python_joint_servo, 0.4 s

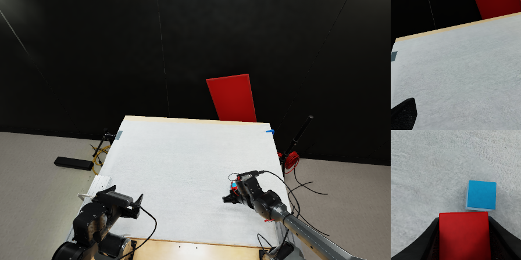R joints 35 57 -26 31 8 -1, 225 -151 96, 52 17 -83, 32 -95 0, 37. L joints -11 -2 -27 60 -1 -6, 142 255 208, 88 -19 -43, -22 -97 -2, 100. Camera -121 18 880, 65 2 -76, 6 -100 3
right.servo_j([0.603, 0.995, -0.457, 0.541, 0.140, -0.012])
right.gripper.move(0.037)
left.servo_j([-0.198, -0.036, -0.463, 1.044, -0.009, -0.100])
left.gripper.move(0.100)

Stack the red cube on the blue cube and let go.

right.servo_j([0.560, 0.956, -0.436, 0.573, 0.168, 0.033])
right.gripper.move(0.025)
